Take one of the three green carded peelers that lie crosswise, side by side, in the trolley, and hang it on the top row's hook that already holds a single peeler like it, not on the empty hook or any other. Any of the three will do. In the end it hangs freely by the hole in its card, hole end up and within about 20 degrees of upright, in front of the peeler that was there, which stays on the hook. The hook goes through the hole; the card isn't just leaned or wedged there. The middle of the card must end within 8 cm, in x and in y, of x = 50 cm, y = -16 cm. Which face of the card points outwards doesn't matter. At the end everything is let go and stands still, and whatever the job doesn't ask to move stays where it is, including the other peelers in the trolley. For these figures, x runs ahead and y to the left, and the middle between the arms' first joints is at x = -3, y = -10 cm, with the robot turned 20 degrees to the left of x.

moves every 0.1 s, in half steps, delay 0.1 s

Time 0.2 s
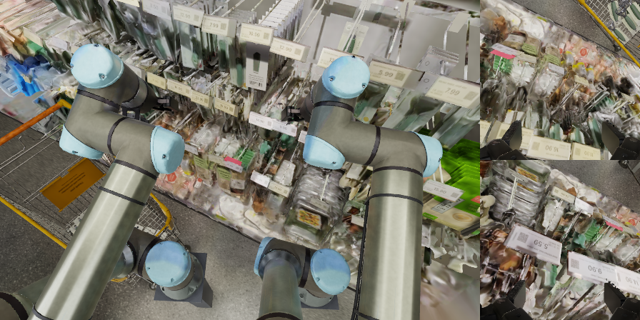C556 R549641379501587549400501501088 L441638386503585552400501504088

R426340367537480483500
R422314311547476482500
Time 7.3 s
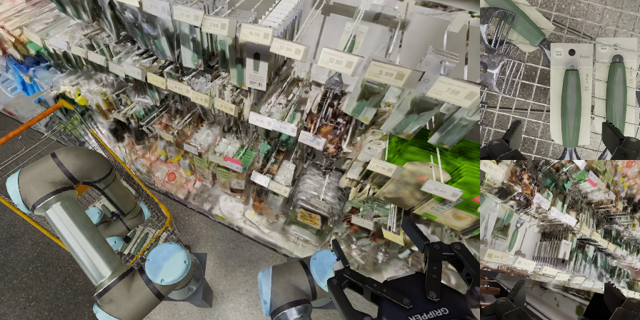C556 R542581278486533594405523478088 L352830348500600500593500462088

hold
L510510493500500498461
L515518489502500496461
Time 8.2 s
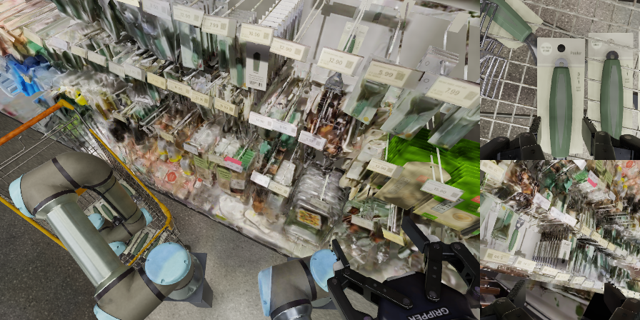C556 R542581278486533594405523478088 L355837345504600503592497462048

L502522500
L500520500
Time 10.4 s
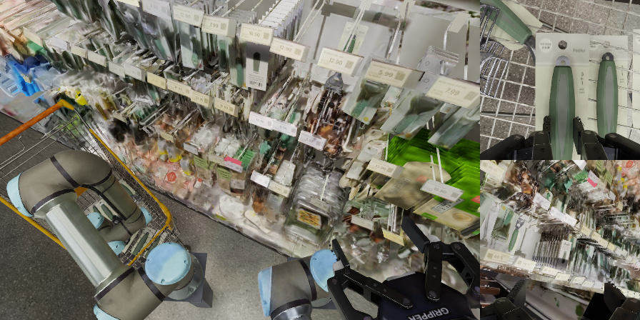C556 R542581278486533594405523478088 L356833345504600503592497462026

L498490500
hold
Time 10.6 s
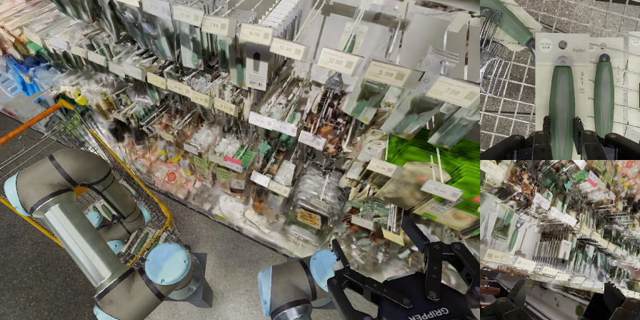C556 R542581278486533594405523478088 L356831345504600503592497462026

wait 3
L498494504
L493480515
L486458531500502502490
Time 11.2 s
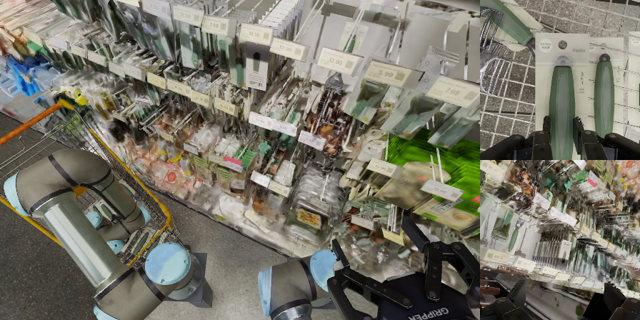C556 R542581278486533594405523478088 L355830345504600503592497462026

L482434548502506502490
L478412560502508504490
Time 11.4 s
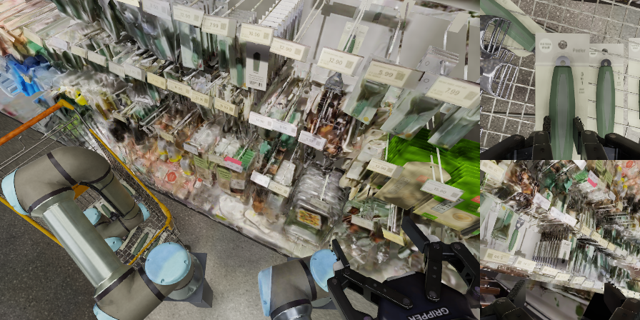C556 R542581278486533594405523478088 L354826348504600503592498461026

L479390568504508504490
L482370576504508504490
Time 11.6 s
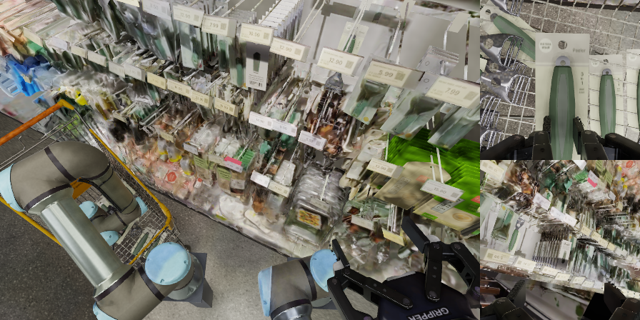C556 R542581278486533594405523478088 L352818354503600504591499459026

L486350577504510504490
L494334579504512504490
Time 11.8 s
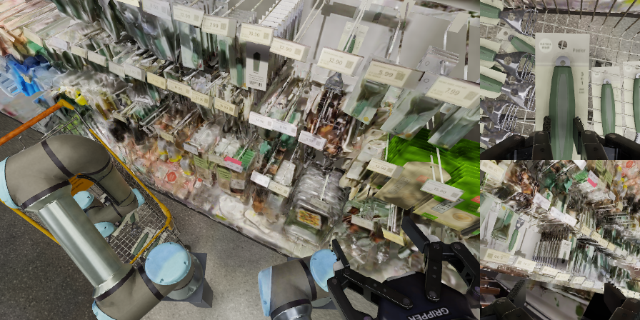C556 R542581278486533594405523478088 L350806361502600505590500457026

L506320574504512504490
L517310565506512504490
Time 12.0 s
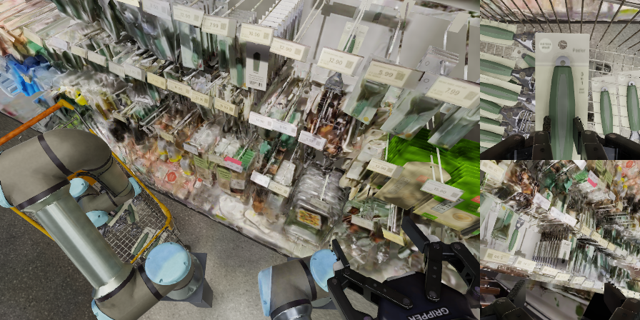C556 R542581278486533594405523478088 L350790368501600506588502453026

L530302554506514504490
L541300541506514504490
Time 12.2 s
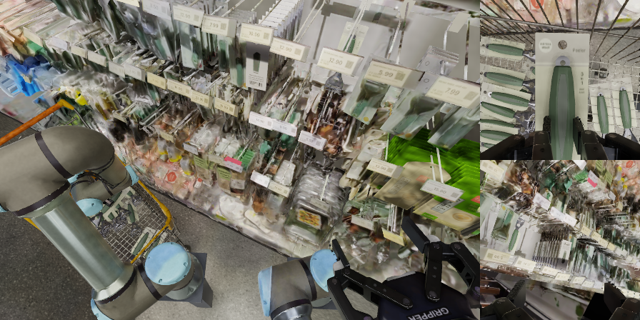C556 R542581278486533594405523478088 L352772374500600508586504450026

L554300526506514504490
L563306509506514504490
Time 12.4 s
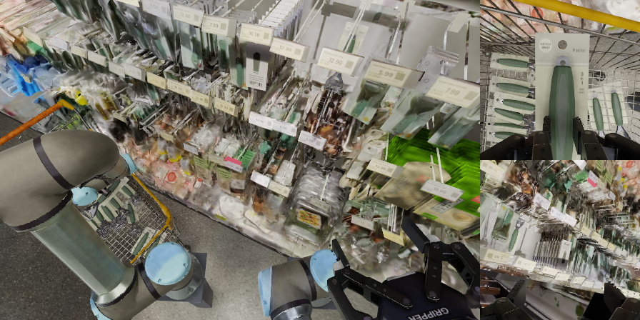C556 R542581278486533594405523478088 L356754377500600510584506446026

L572312493506514504490
L575326478506514504490
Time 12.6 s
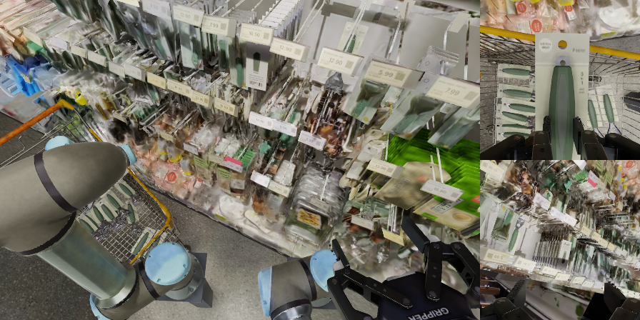C556 R542581278486533594405523478088 L361736378499599512581508443026

L580340464506514504490
L579356452506514504490
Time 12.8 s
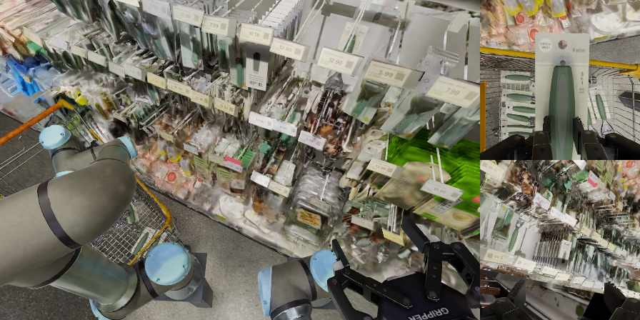C556 R542581278486533594405523478088 L368720375499599514579510439026

L578374444506512504490
L572390440506510504490
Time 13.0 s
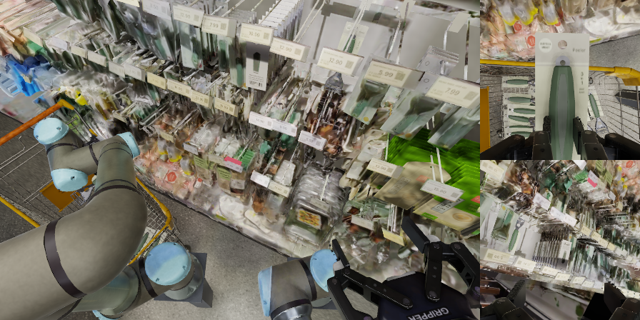C556 R542581278486533594405523478088 L376707371498599516576512436026

L568410439504510502490
L558426441504508502490
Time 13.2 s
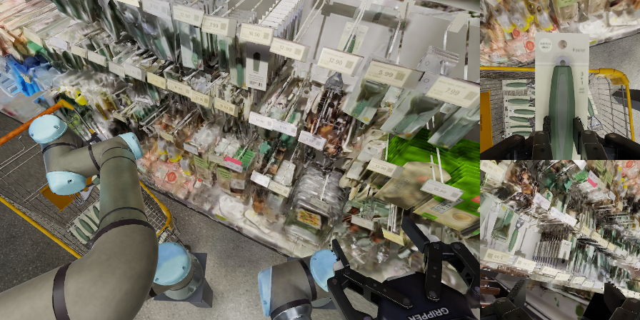C556 R542581278486533594405523478088 L382697365498598518574514434026

L550442446504508502490
L541456455504506502490
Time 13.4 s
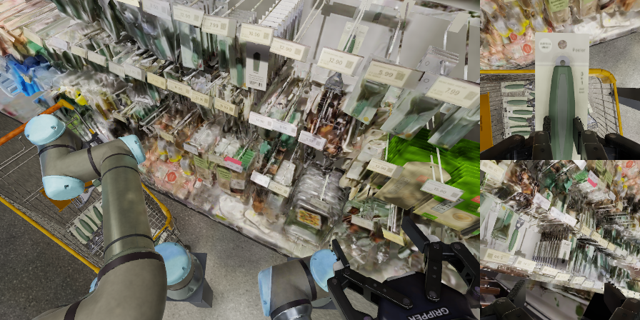C556 R542581278486533594405523478088 L387691360498598519572515432026

L530470466
L516484479
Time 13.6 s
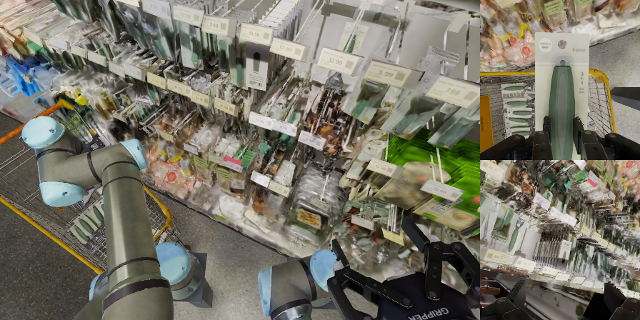C556 R542581278486533594405523478088 L391687356498598520571516431026

L507494491
hold
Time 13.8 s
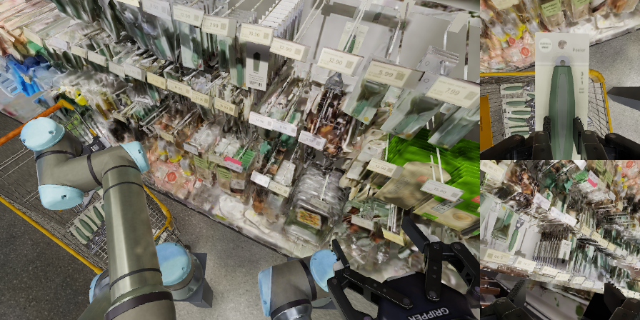C556 R542581278486533594405523478088 L392686354498598520570516431026

hold
hold
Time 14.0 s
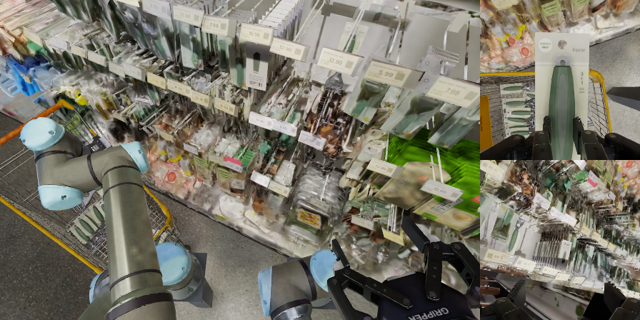C556 R542581278486533594405523478088 L392685354498598520570516431026

hold
L504500506502502500490
L514496521506504502490
L530490546512506501490
L549484568518506501490
